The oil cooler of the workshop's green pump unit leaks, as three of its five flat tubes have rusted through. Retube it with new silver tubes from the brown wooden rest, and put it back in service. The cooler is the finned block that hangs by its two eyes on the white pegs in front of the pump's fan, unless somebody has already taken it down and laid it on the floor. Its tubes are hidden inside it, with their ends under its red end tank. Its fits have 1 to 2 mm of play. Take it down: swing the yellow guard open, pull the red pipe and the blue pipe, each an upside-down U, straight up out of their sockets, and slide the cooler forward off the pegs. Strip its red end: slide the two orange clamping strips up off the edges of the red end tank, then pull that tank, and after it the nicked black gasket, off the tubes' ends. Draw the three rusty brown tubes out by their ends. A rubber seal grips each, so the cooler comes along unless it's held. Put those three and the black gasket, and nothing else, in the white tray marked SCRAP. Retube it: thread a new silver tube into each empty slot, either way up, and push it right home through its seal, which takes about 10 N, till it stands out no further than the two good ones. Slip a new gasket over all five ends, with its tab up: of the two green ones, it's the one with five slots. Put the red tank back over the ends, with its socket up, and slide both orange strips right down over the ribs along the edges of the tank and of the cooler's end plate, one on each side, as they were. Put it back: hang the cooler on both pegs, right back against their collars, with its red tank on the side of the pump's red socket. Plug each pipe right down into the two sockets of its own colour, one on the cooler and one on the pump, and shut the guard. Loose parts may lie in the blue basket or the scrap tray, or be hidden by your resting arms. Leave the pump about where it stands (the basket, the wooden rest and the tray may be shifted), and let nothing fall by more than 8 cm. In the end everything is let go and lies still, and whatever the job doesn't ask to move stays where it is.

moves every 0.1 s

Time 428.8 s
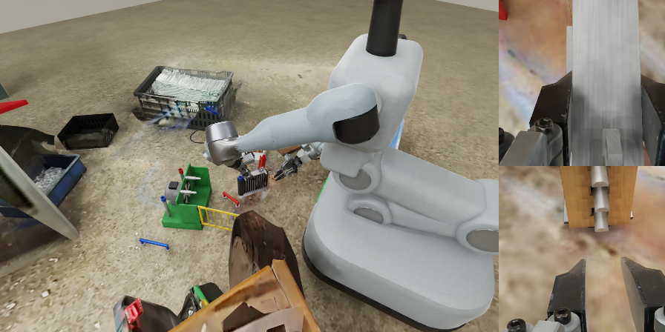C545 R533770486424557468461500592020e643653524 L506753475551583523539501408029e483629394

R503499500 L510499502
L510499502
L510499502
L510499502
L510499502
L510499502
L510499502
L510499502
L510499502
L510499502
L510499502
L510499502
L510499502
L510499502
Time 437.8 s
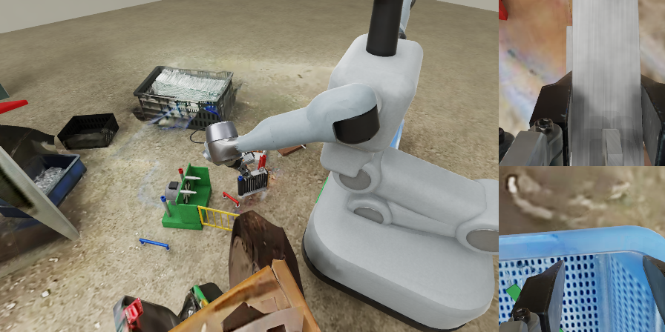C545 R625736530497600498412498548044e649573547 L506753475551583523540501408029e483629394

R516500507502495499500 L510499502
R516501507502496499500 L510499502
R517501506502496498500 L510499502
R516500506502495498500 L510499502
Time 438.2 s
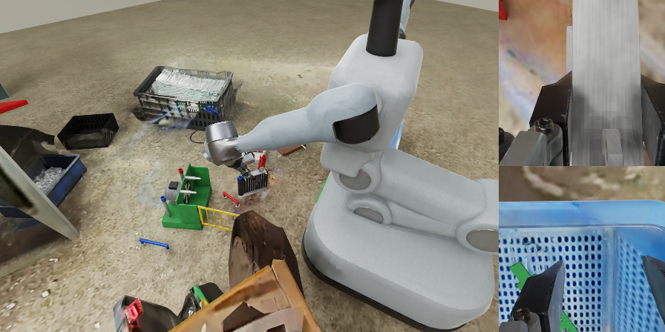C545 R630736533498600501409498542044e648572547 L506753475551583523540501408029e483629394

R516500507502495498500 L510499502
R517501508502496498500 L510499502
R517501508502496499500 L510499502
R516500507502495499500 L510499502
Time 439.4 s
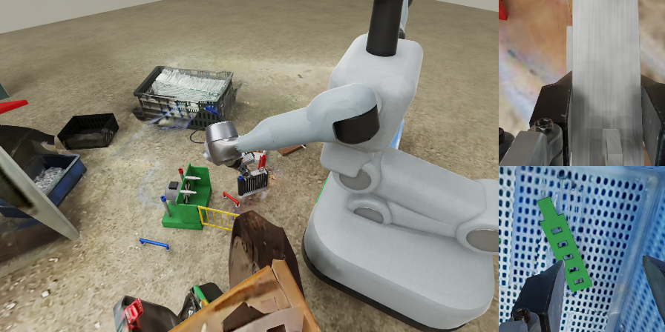C545 R645736540501600508403499525044e646571548 L506753475551583523540501408029e483629394

R510500505501498499500 L510499502
R511500505501497499500 L510499502
R511500505501497499500 L510499502
R511500504501497498500 L510499502
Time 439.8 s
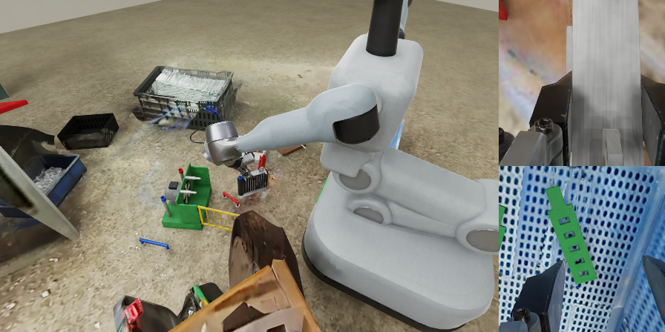C545 R649736541502599510402500521044e646571548 L506753475551583523540501408029e483629394

R509500504501497499500 L510499502
R509500504 L510499502
R509500503501498499500 L510499502
R508500503 L510499502
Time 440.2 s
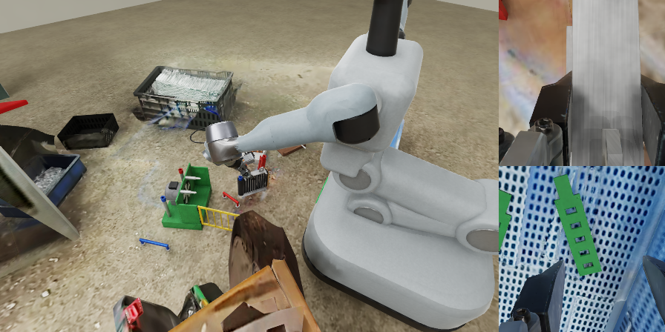C545 R651736543502599511402500518044e646571548 L506753475551583523540501408029e483629394

R507501502501498499500 L510499502
R507501502 L510499502
R506501501 L510499502
R507501502501498499500 L510499502
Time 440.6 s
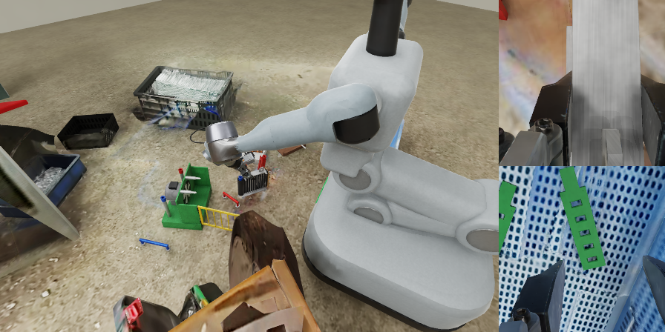C545 R653736544502599512401500517044e645571548 L506753475551583523540501408029e483629394

R507501501 L510499502
R507501501 L510499502
R506500502500498499500 L510499502
R506501501 L510499502
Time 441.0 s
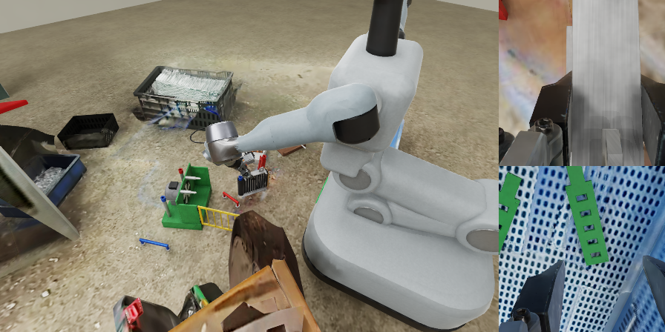C545 R655736544503599513401501514044e645571548 L506753475551583523540501408029e483629394

R507501501501498499500 L510499502
R506501501 L510499502
R503501499 L510500502
R502500500 L510499502
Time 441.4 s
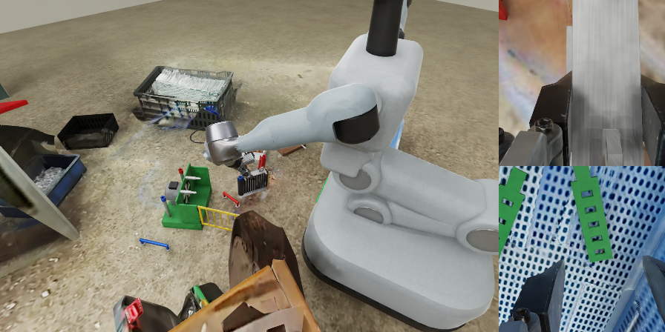C545 R656736545503599514401501513044e645572548 L506753475551583523540501408029e483629394

L510499502
L510499502
L510499502
L510500502
L510499502
L510499502
L510499502
L510499502
L510499502
L510499502
L510499502
R500506501501499500500 L510499502
R501512502503497500500 L510499502
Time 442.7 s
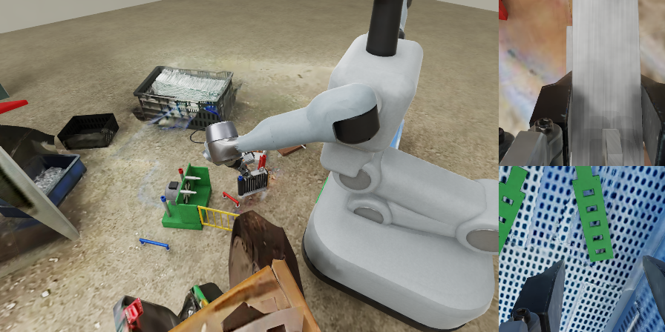C545 R657738545503599516401501511044e646573548 L506753475551583523540501408029e483629394

R501515502504497500500 L510499502
R502515503504497500500 L510499502
R502515504504497500500 L510499502
R502511503503497500500 L510499502
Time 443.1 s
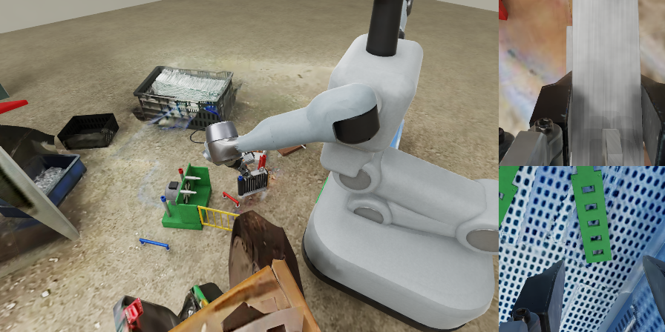C545 R657744546502598521400501506044e649581548 L506753475551583523540501408029e483629394

R501511503503498500500 L510499502
R502513504503498499500 L510499502
R502515503503497499500 L510499502
R500514505504497500500 L510499502
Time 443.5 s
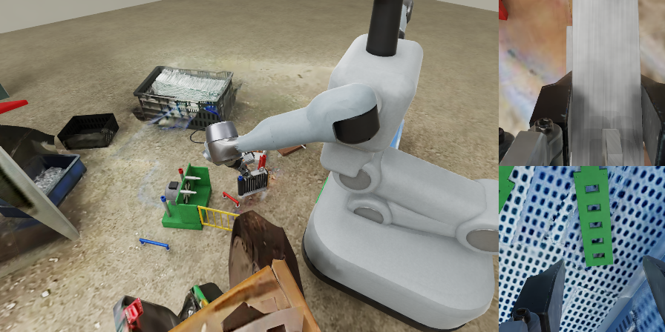C545 R658749547502597525400501502045e651587548 L506753475551583523540501408029e483629394

R501514505504498500500 L510499502
R501511504503498500500 L510499502
R500511505 L510499502
R500512506502499500500 L510499502
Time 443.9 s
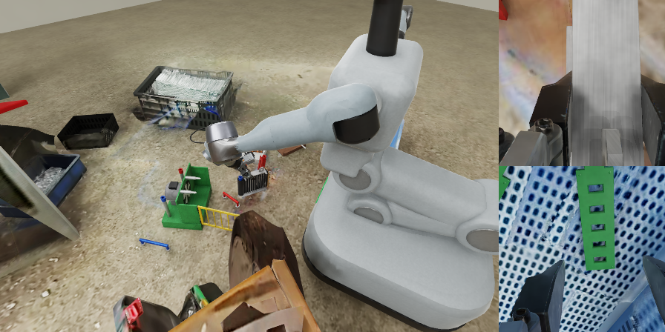C545 R658754548501596528400501500045e652592547 L506753475551583523540501408029e483629394

R499513506 L510499502
R498512506 L510499502
R498510506502499500500 L510499502
R498509505 L510499502
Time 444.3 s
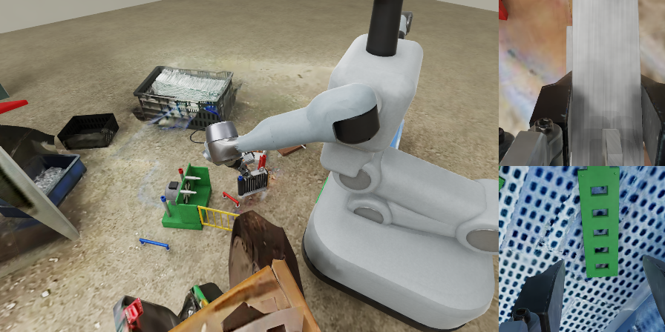C545 R659758549501596529400501498045e654597546 L506753475551583523540501408029e483629394

R498508504 L510499502
R498507505 L510499502
R497506504 L510499502
R497506504 L510499502
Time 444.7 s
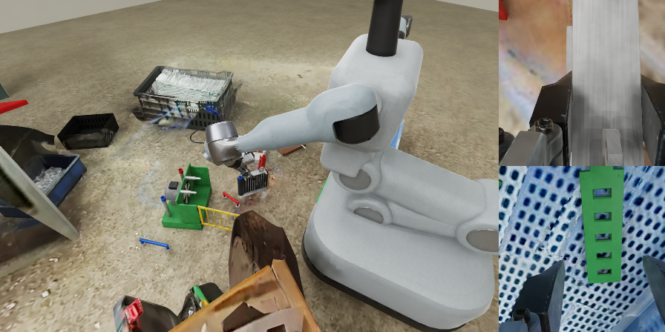C545 R659761550501595530400502498045e654599546 L506753475551583523540501408029e483629394

R497506504 L510499502
R497505504 L510499502
R497505504 L510499502
R497505504 L510499502
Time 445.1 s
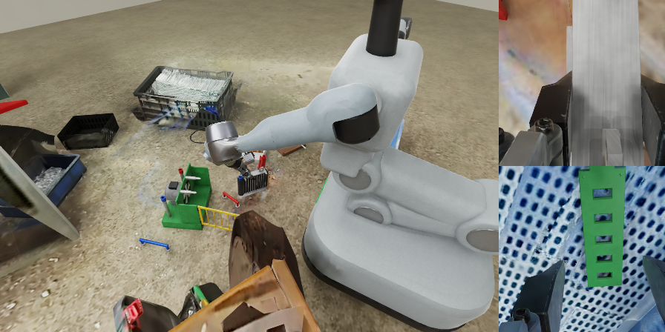C545 R659763551501595530400502498045e655601545 L506753475551583523540501408029e483629394

R497505503 L510499502
R497505503501499501500 L510499502
R497505503 L510499502
R498505503 L510499502
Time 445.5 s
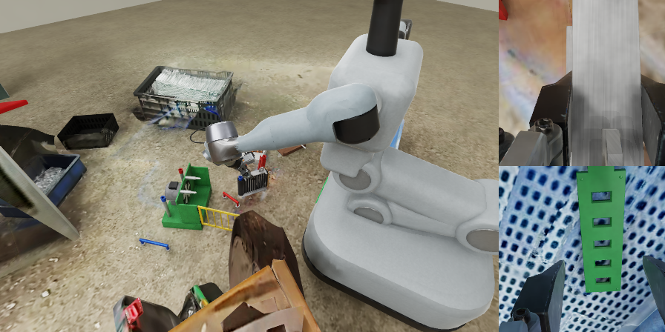C545 R659765551500595530400501497045e655603545 L506753475551583523540501408029e483629394

R498504504 L510499502
R497505503 L510499502
R497505503 L510499502
R497503502 L510499502
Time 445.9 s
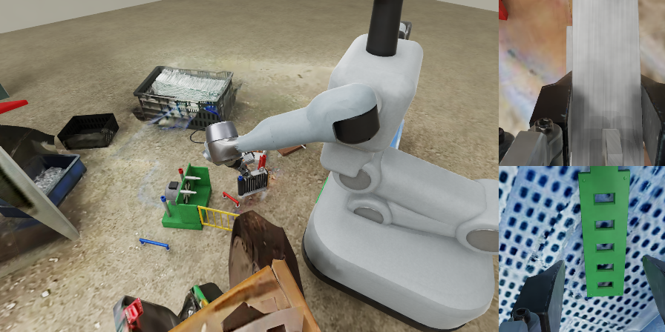C545 R659767552500595530400501497045e655605545 L506753475551583523540501408029e483629394

R497501503 L510499502
R497500502 L510499502
R497500502 L510499502
R497500502 L510499502
R497500502 L510499502
R497500502 L510499502
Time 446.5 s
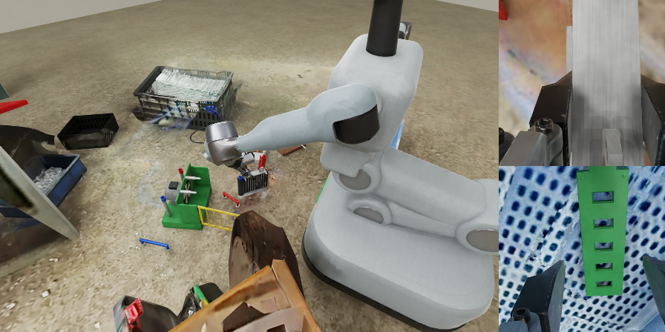C545 R659767552500595530400501497045e655605544 L506753475551583523540501408029e483629394

R498500501 L510499502
L510499502
L510499502
L510499502
L510499502
L510499502
R499506502 L510499502
R499512504501501499500 L510499502
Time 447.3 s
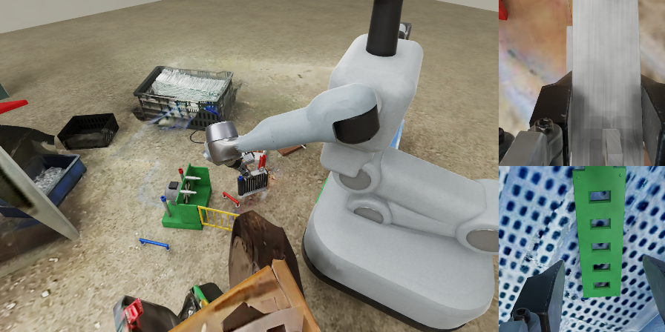C545 R658768553500595531400501498045e655606544 L506753475551583523540501408029e483629394

R499514505 L510499502
R499513506 L510499502
R501513507 L510499502
R501512506 L510499502
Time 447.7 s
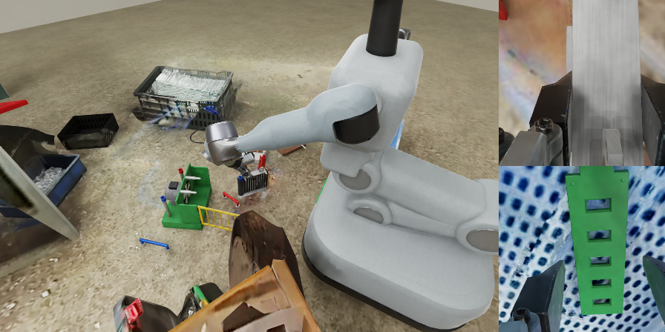C545 R658774554501595531400501498045e656611543 L506753475551583523540501408029e483629394

R501509504 L510499502
R501506503 L510499502
R501505503 L510499502
R501503502500500500460 L510499502
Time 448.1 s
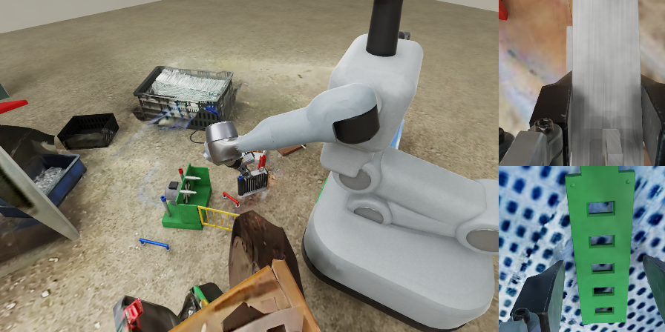C545 R657776555500595531400501498040e656613542 L506753475551583523540501408029e483629394

R500502501500500500460 L510499502
R504500500500500499466 L510499502
R503499500500500499472 L510499502
R503498499500500499472 L510499502
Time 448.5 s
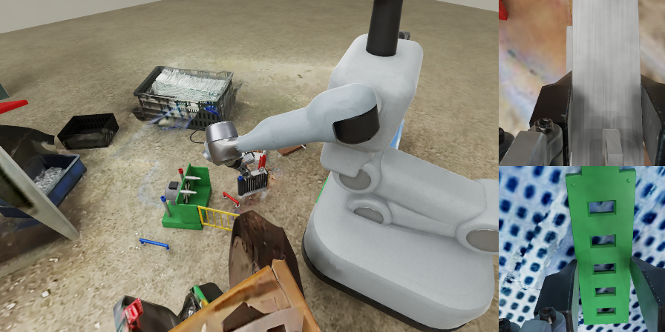C545 R657776555501595531400501498029e656613542 L506753475551583523540501408029e483629394

R502498499500500500472 L510499502
R502492500 L510499502
R503487502 L510499502
R503485502 L510499502
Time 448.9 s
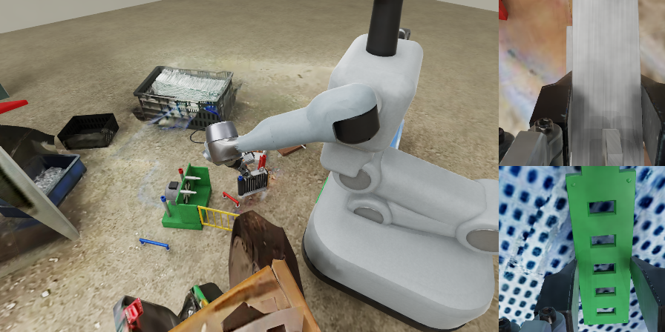C545 R657772556500595532400501498029e656610543 L506753475551583523540501408029e483629394

R502485500 L510499502
R503485499 L510499502
R503485500 L510499502
R503491499 L510499502
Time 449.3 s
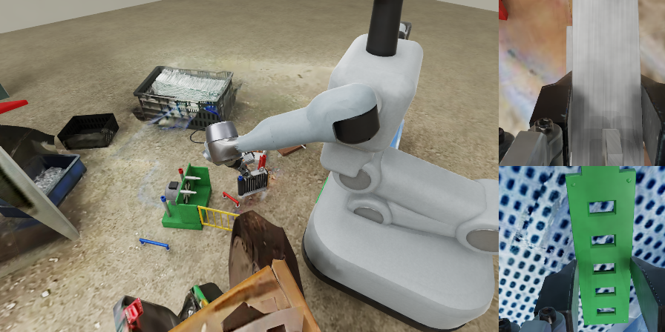C545 R657767557500595532400501498029e655605545 L506753475551583523540501408029e483629394

R502497498 L510499502
R503500498 L510499502
R503500498 L510499502
R503499498 L510499502
R503499498 L510500502
R503500498 L510499502
R504500499 L510499502
R504499499 L510499502
R504499499 L510499502
R503500499 L510499502
R503500499 L510499502
R503499499 L510499502
R503493498499501499490 L510499502
R503488497497502499490 L510499502
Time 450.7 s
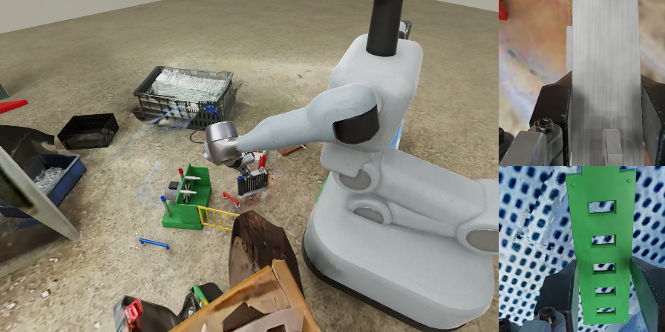C545 R657766557500595531400501498029e655603545 L506753475551583523540501408029e483629394

R503485497496502500490 L510499502
R501485497496503500490 L510499502
R501485496496503500490 L510499502
R500485495497502500490 L510500502
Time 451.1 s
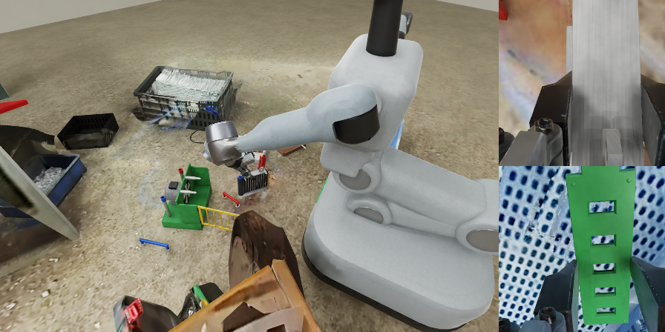C545 R658759556502597526400501502029e653595547 L506753475551583523540501408029e483629394

R501489496498501500490 L510499502
R501489495497502500490 L510499502
R502487496496503501490 L510499502
R502484497496503501490 L510499502
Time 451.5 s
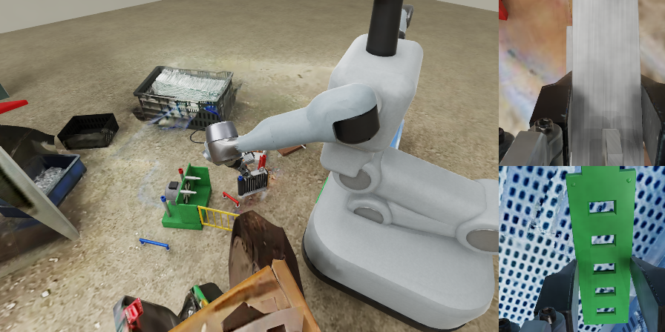C545 R657755555501597522400500505029e652591547 L506753475551583523540501408029e483629394

R503485496496502500490 L510499502
R502485495496502499490 L510499502
R502485495496503500490 L510499502
R501489496498502500490 L510499502
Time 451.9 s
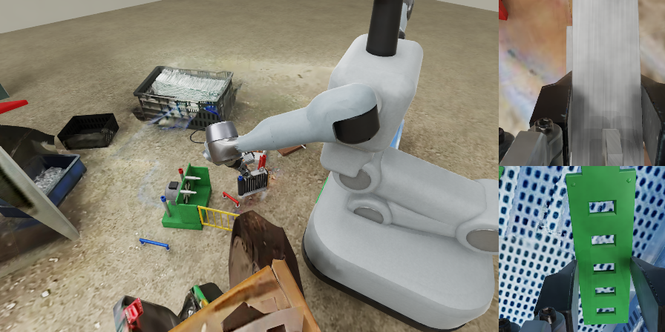C545 R657749554502599517400500509029e650583548 L506753475551583523540501408029e483629394

R502489497498502500490 L510499502
R502487495496502500490 L510499502
R502484497496502500490 L510499502
R501484497497503500490 L510499502
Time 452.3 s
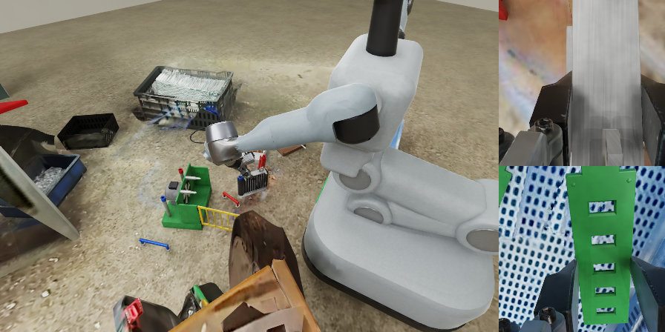C545 R657744553502599513401501511029e648578548 L506753475551583523540501408029e483629394

R501485496497503500490 L510499502
R501485496496502500490 L510500502
R501489497497502500490 L510499502
R499489497498503500490 L510499502
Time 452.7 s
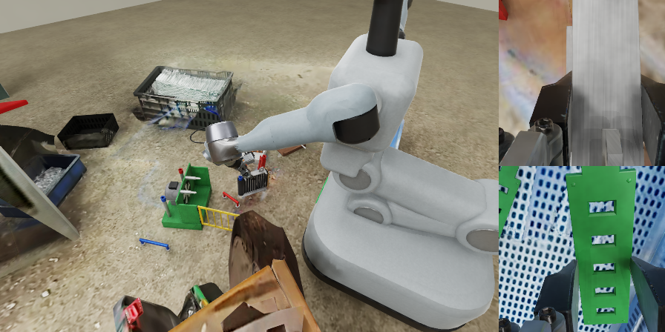C545 R657738552503600508401501515029e646572548 L506753475551583523540501408029e483629394

R496488493497503501490 L510499502
R495486494496503501490 L510499502
R495487494496504501490 L510499502
R494487495497504500490 L510499502
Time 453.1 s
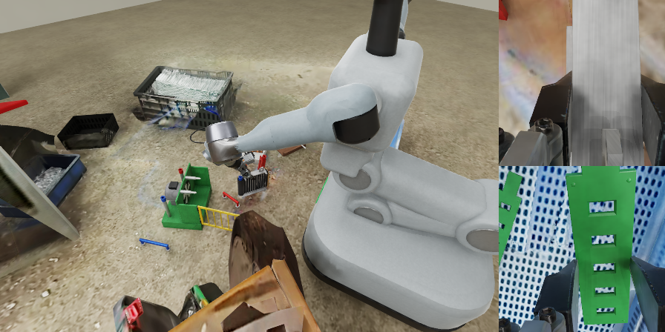C545 R655733549502600503402501520029e644567547 L506753475551583523540501408029e483629394

R494487494496504500490 L510499502
R495491496497503501490 L510500502
R493495496499502501490 L510499502
R489497493498503501490 L510499502
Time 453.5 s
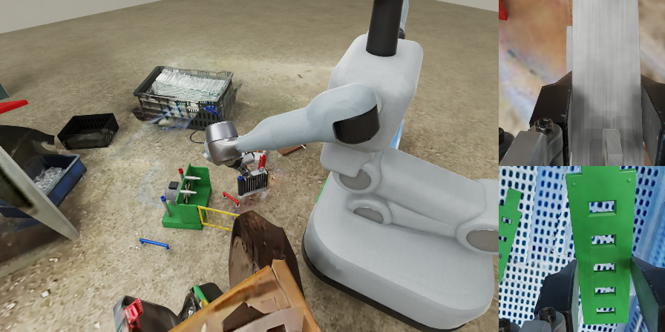C545 R653731547501600499403501524029e643564547 L506753475551583523540501408029e483629394

R487498492498504501490 L510499502
R486498494498504501490 L510499502
R486497492498504501490 L510499502
R486497493499504501490 L510499502
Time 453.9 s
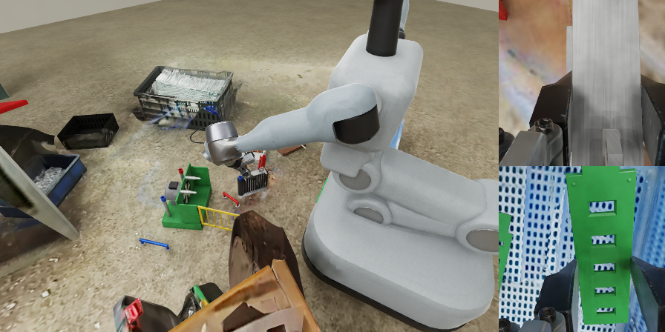C545 R647730544500600496405501530029e644563546 L506753475551583523540501408029e483629394

R487498492498504501490 L510499502
R489498494498503501490 L510499502
R488499495499502501490 L510500502
R487500494499503501490 L510500502
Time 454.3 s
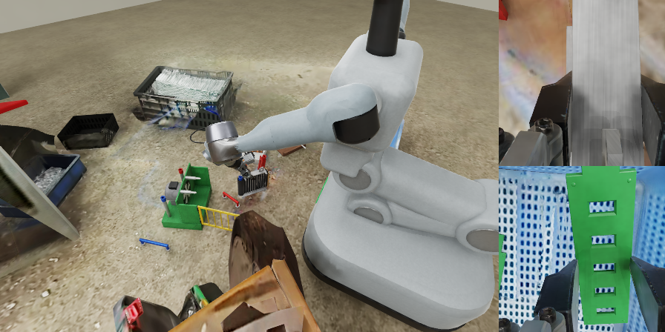C545 R643729542498600494406500534029e644563546 L506753475551583523540501408029e483629394

R486500493499504501490 L510499502
R486500492499503501490 L510499502
R486501491498503501490 L510499502
R486501491498504501490 L510499502
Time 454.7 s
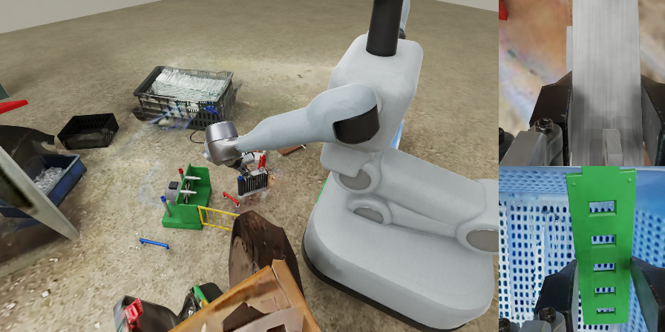C545 R638730539497600493408500538029e644563546 L506753475551583523540501408029e483629394

R486501492499504501490 L510499502
R487501493499503501490 L510499502
R487501493498503501490 L510499502
R487501493498503501490 L510499502
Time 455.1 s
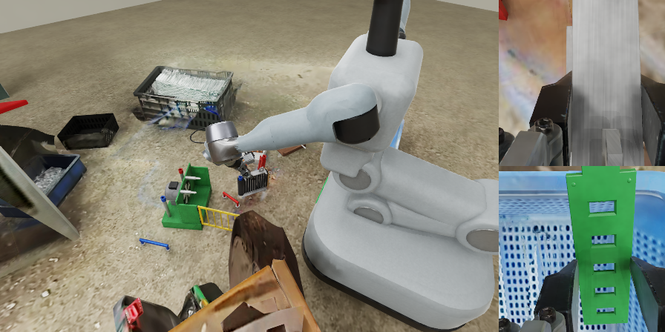C545 R633730537496600491410500543029e645564546 L506753475551583523540501408029e483629394

R486501492499503501490 L510499502
R486501491499504501490 L510499502
R485500491498504501490 L510499502
R486500492498503501490 L510499502
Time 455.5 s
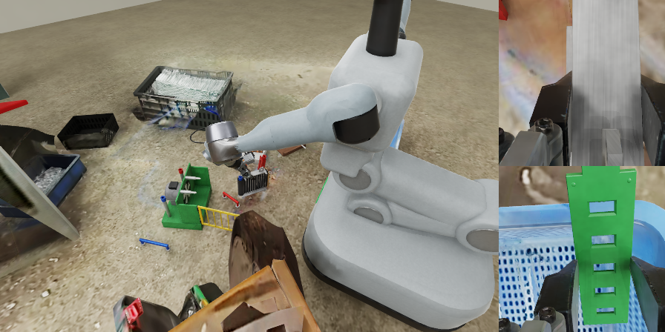C545 R627730534494599489412500548029e646565546 L506753475551583523540501408029e483629394

R485501493499503501490 L510500502
R488501493499503501490 L510499502
R487501492499503501490 L510499502
R488501492499503501490 L510499502
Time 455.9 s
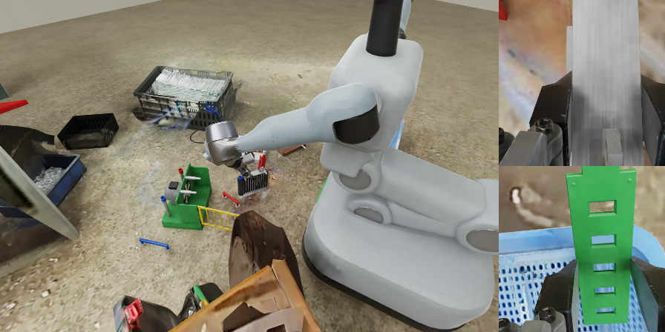C545 R623731532493599489414500551029e647566546 L506753475551583523540501408029e483629394

R485501491498503501490 L510499502
R486500492498504501490 L510500502
R485500493499504501490 L510499502
R487501492499503501490 L510499502
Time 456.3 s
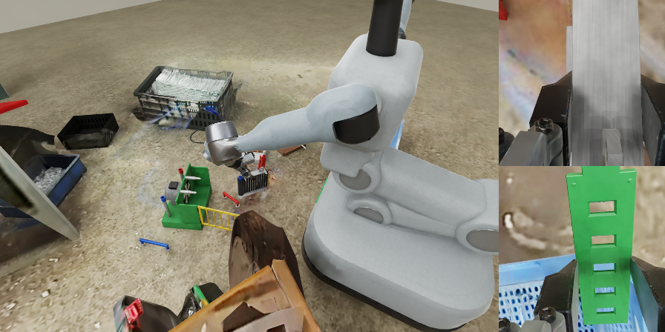C545 R617731528491599487417500556029e648568546 L506753475551583523540501408029e483629394

R486501491498503501490 L510499502
R488501493498503501490 L510499502
R487501494499503501490 L510499502
R487501493499504501490 L510499502
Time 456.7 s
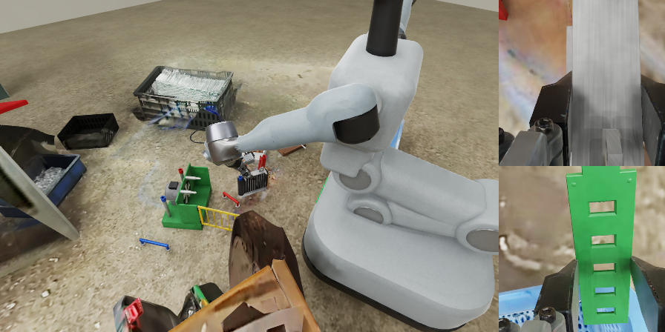C545 R612731526489598486420500560029e649571546 L506753475551583523540501408029e483629394

R486501491498504502490 L510499502
R486501491498503501490 L510499502
R486501492498503501490 L510500502
R485501492498503502490 L510500502
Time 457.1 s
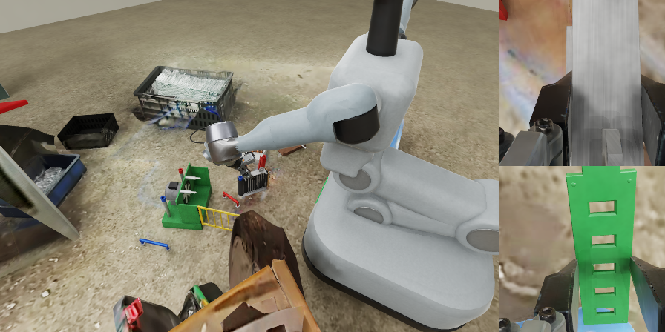C545 R607732523487598484422500563029e650573546 L506753475551583523540501408029e483629394

R487501493498503501490 L510499502
R488501493499503501490 L510499502
R487501493499503502490 L510499502
R487501492498503502490 L510499502
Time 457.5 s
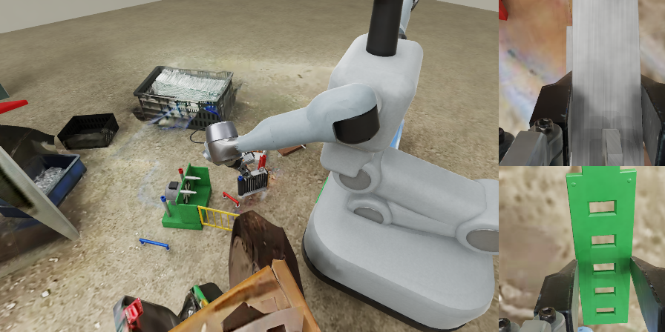C545 R602732520484597482425500567029e650576547 L506753475551583523540501408029e483629394

R486502493498503502490 L510499502
R486502493498503502490 L510499502
R487502493498503502490 L510499502
R487502494498503502490 L510499502
